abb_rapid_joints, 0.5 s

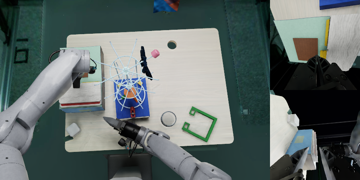R joints -86 -74 31 -49 -82 -15 -53, 275 82 128, 47 88 0, 8 -4 100, 30. L joints 44 -62 -23 -69 40 39 -74, 470 206 166, 14 22 -97, -99 1 -14, 0. Camera 149 -38 1163, 23 -1 -97, -5 -100 0
T_ROB_R: MoveAbsJ [-86.3,-74.0,31.2,-48.7,-81.6,-15.0,-52.6], vmax, fine, tool0;
T_ROB_R: g_MoveTo 30.5;
T_ROB_L: MoveAbsJ [43.5,-61.6,-23.0,-68.6,39.7,39.3,-74.0], vmax, fine, tool0;
T_ROB_L: g_MoveTo 0.0;

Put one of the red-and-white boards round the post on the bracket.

T_ROB_R: MoveAbsJ [-84.5,-75.9,30.5,-46.2,-83.2,-13.9,-53.1], vmax, fine, tool0;
T_ROB_R: g_MoveTo 29.8;
T_ROB_L: MoveAbsJ [41.4,-62.0,-19.4,-67.1,36.6,39.6,-72.5], vmax, fine, tool0;
